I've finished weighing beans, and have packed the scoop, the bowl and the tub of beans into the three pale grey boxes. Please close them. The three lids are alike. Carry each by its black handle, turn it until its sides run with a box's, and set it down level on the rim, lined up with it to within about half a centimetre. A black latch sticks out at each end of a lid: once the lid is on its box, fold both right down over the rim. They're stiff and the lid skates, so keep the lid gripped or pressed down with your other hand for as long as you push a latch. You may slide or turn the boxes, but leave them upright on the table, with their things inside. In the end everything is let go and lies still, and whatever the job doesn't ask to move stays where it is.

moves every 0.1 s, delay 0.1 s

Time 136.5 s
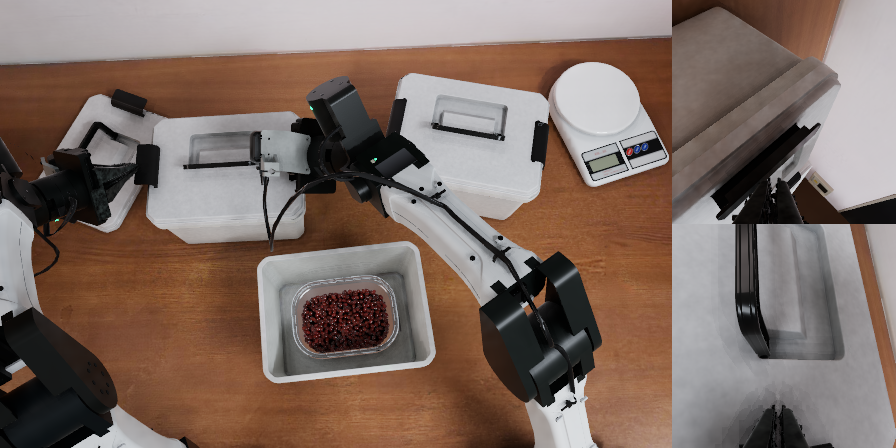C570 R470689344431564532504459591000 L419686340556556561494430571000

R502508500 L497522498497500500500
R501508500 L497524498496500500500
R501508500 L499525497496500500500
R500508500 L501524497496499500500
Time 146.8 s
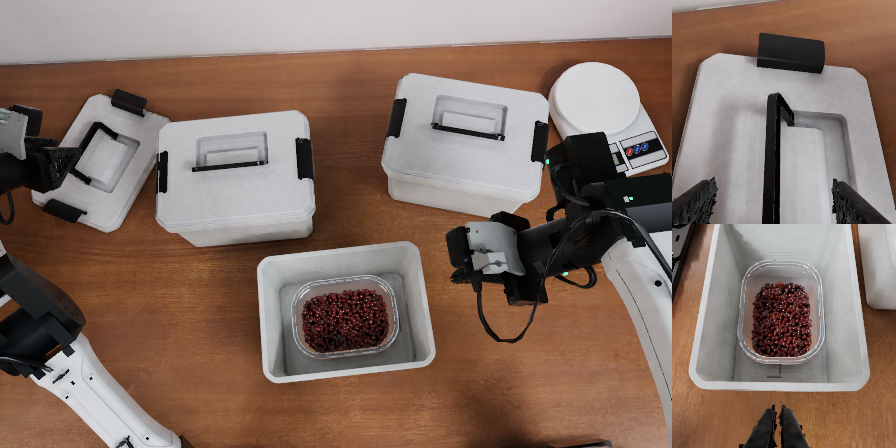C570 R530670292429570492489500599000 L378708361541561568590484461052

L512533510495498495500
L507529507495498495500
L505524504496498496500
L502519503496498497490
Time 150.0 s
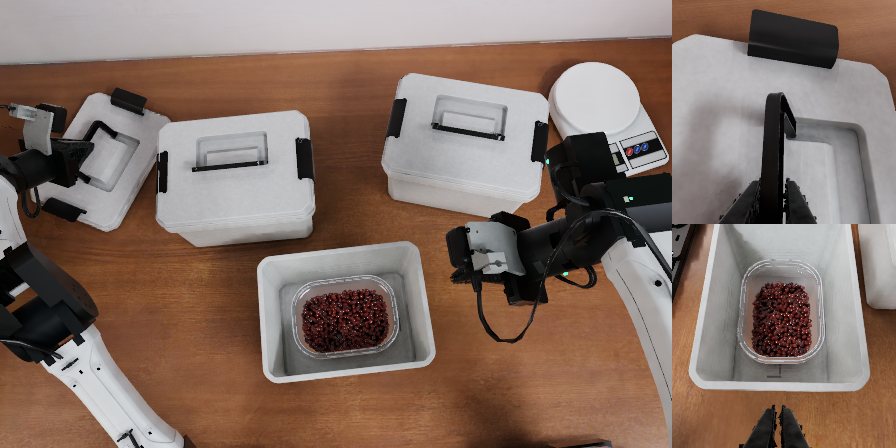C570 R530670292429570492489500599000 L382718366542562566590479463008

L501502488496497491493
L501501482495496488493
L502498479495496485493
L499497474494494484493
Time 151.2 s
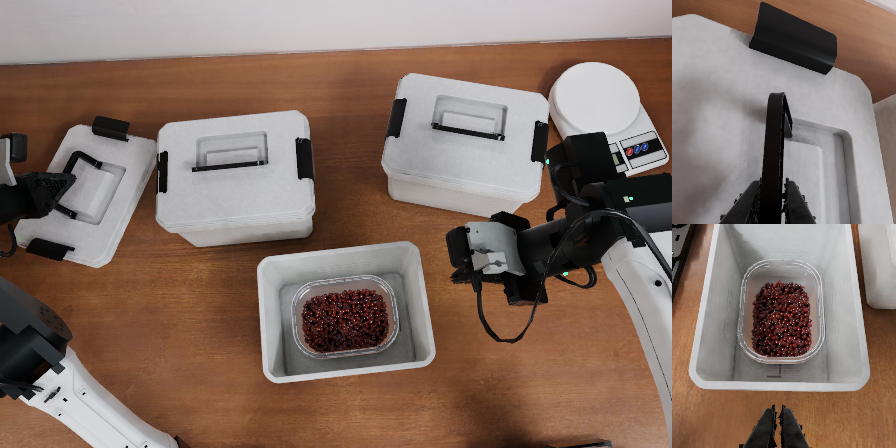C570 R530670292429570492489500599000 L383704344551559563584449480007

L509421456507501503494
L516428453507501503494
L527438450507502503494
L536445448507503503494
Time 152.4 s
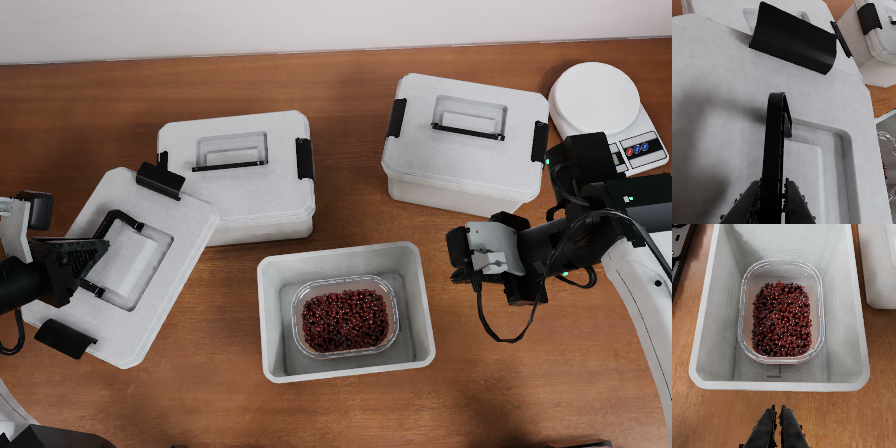C570 R530670292429570492489500599000 L423667303559559555580452465007

L578500477506530499494
L578503478506533499494
L577505480505533498494
L576507482505533498494
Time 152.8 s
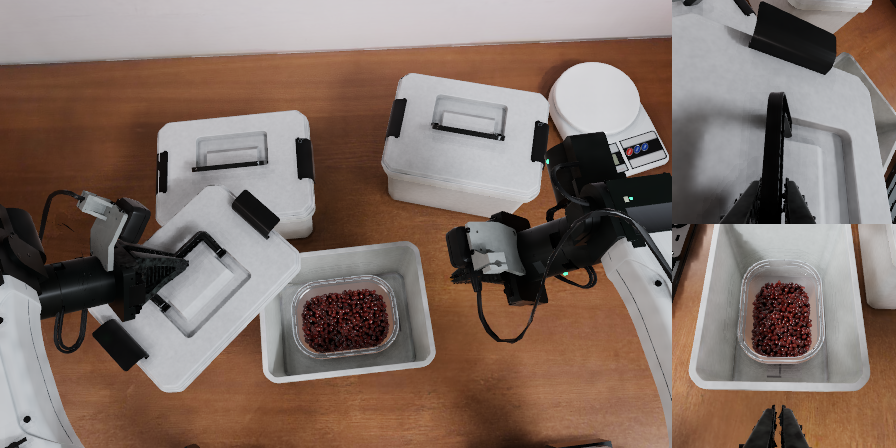C570 R530670292429570492489500599000 L449668297575558532563452439007

L574510484504532497494
L572513486504530497494
L565517489501526496494
L560520489498523496494
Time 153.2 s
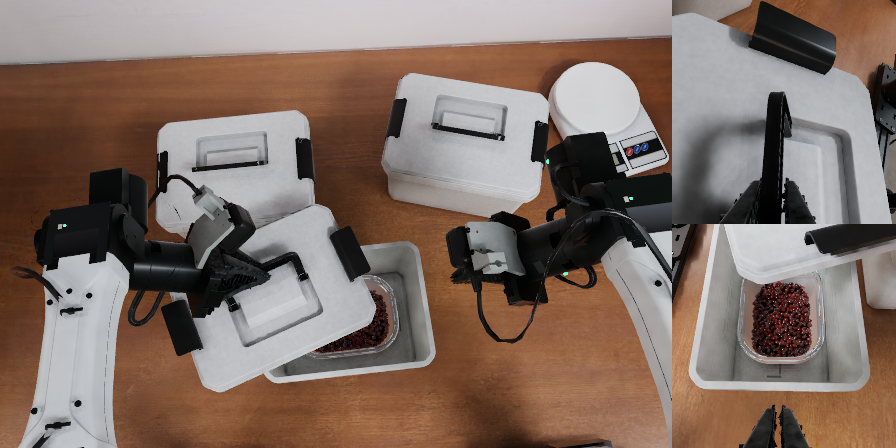C570 R530670292429570492489500599000 L474672294581559504535457417007

L550520490496517497494
L543518490496514497494
L532514492496509497494
L525512493496506497494
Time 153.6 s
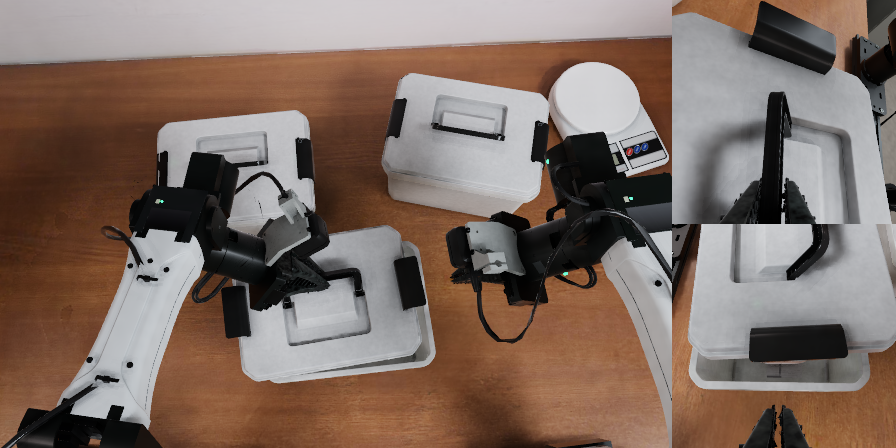C570 R530670292429570492489500599000 L491679293580559485515457411007

L516508494496503497494
L511505493496502497494
L506503494496501497494
L504502495497500497494
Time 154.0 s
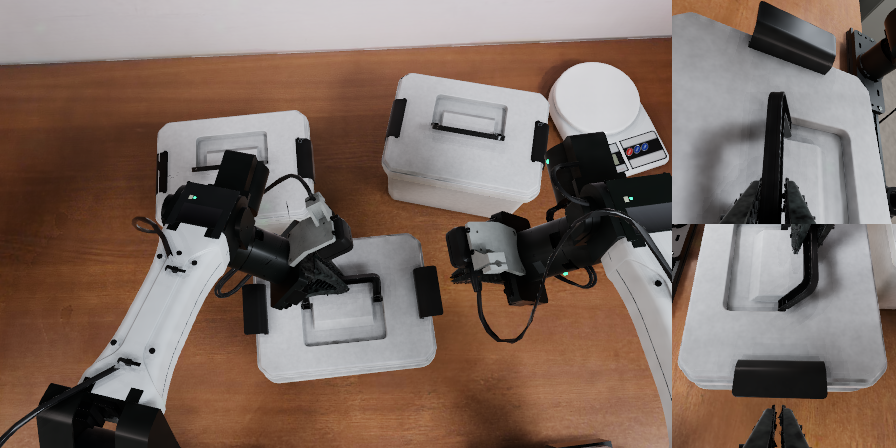C570 R530670292429570492489500599000 L496682293579559481511456411007

L503501495497500497494
L503500495497500497494
L502500495497500497494
L502500495498500497494
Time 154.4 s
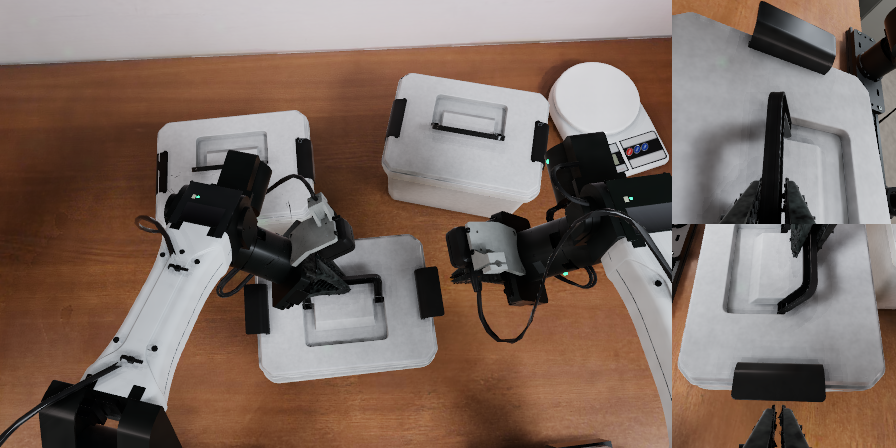C570 R530670292429570492489500599000 L497682293579558480510456411007

L502500495498500497494
L501500497
L501498498
hold
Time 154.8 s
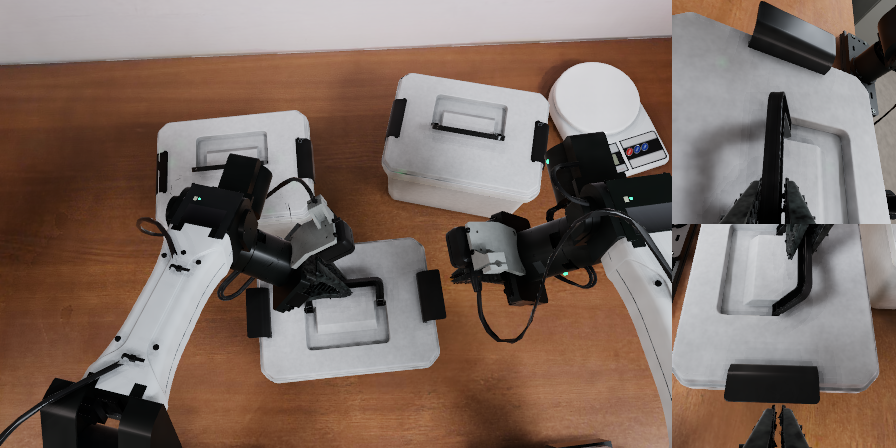C570 R530670292429570492489500599000 L497682292580556479510453412007

hold
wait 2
L499500501
L498501501501499501494
R499505500 L498503502
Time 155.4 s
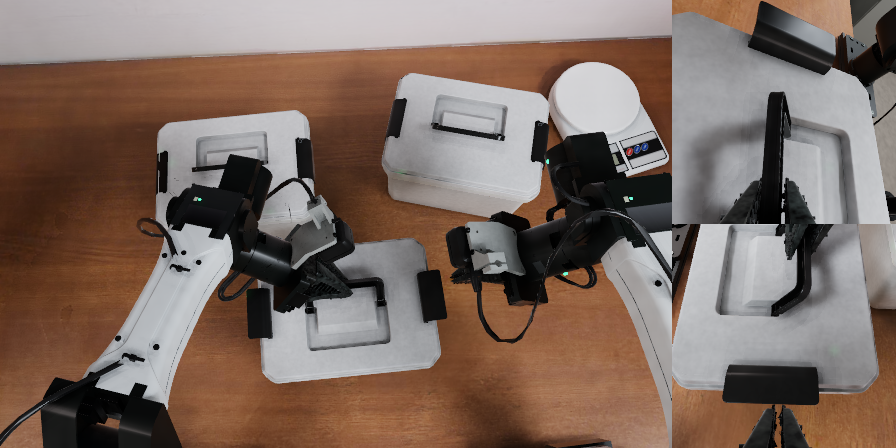C570 R530670292429570492489500599000 L497682291580556479509453412007

R497509500 L496504502500498502494
R493519498 L496504502
R490527496498500501500 L496504502
R489530493 L497507502
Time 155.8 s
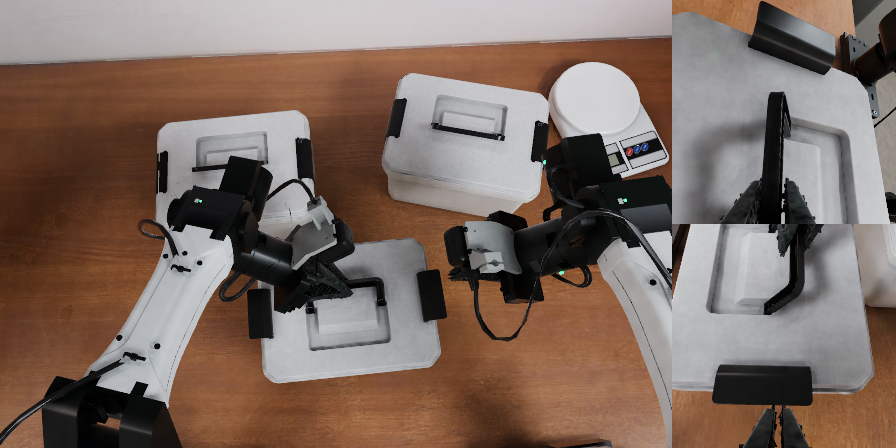C570 R529673293429570493489499599000 L497683292580556479510453412007

R490529492 L497509501
R493522492 L497509501
R495516493 L497509501
R496511494 L497507502
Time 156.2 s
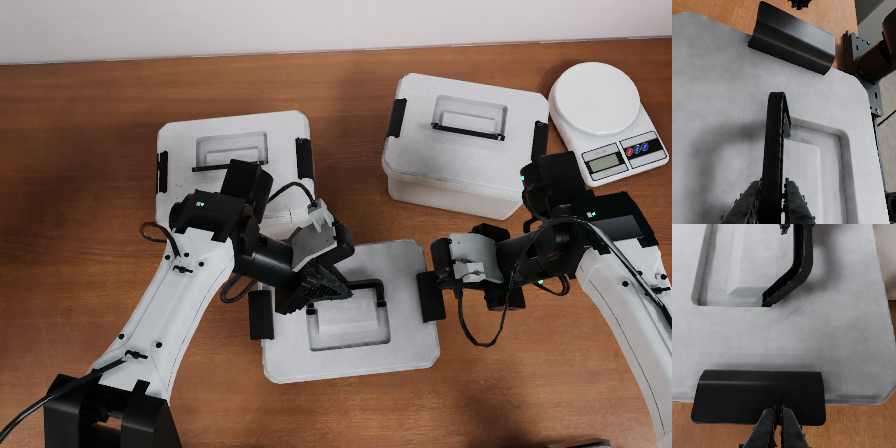C570 R527682293429570492489500599000 L498685292581556480510454412007

R497508495 L497507501
R499509494 L497505502
R500511495 L497504502
R503514495 L497504502
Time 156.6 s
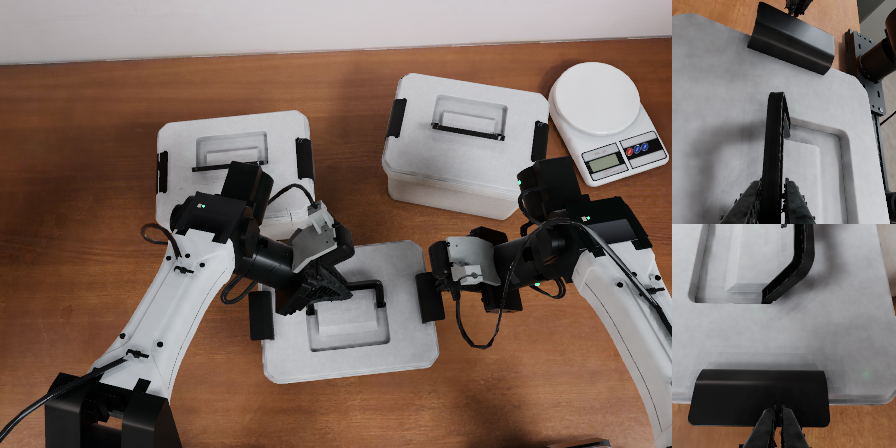C570 R527685293429570492490500599000 L497686292580556480510454412007

R505516495 L498503502
R505519495 L498503501
R505521496 L499503501
R504523496 L499503501
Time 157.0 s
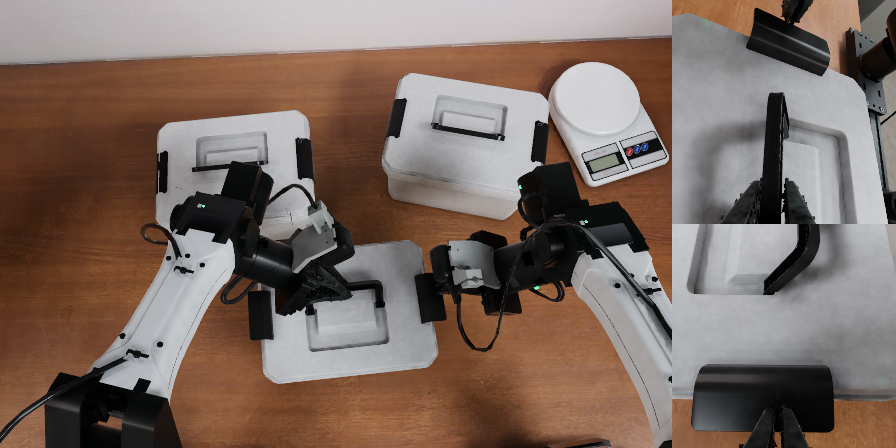C570 R527688292428569493490500599000 L497686292580556480510454412007

R502524496 L500503501
R499523495 L500503501
R497521495 L501503501
R494520494 L501503501
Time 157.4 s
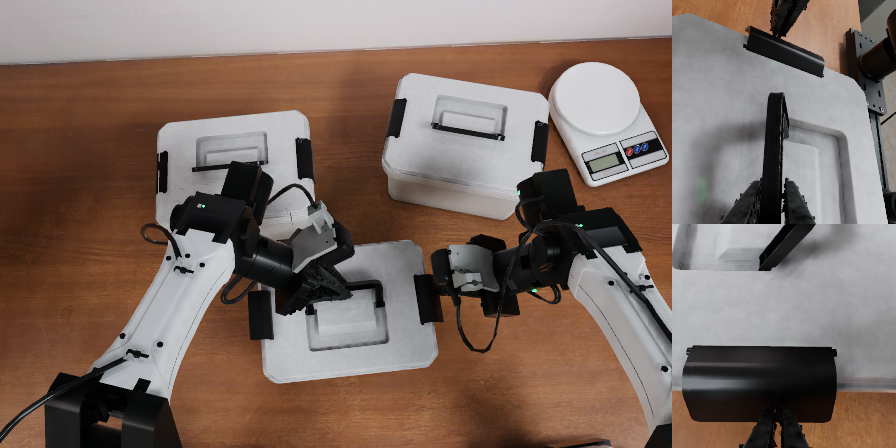C570 R528692293428569494490499599000 L497686292580556480511454412007

R491519493497500500500 L501503501
R490515491496499500500 L501502501
R490511490496499500500 L501502501
R492507491496499501500 L501502501
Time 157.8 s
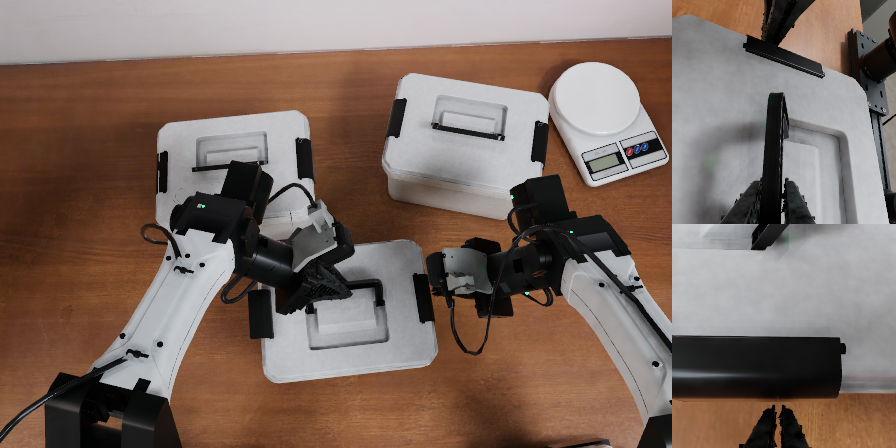C570 R527697294429570495490497600000 L497686292580557480511454412007

R493506491496499501500 L501502501
R493504491496499502500 L501502501
R493504492497498502500 L500502501
R494504491497498502500 L498501500
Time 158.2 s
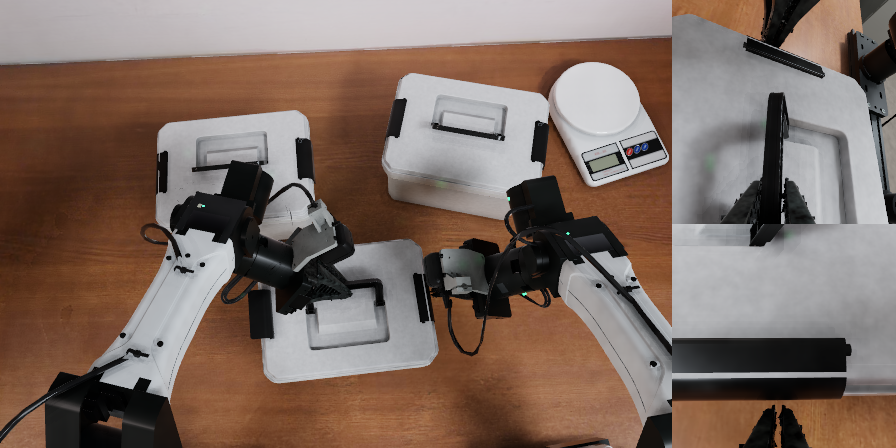C570 R527698293430571495491499600000 L497687292580556480511453412007

R495502493497498503500 L496501500
R501497495498498503500 L494500500
R508492497499499503500 L492500499
R515484499500499503500 L493499499
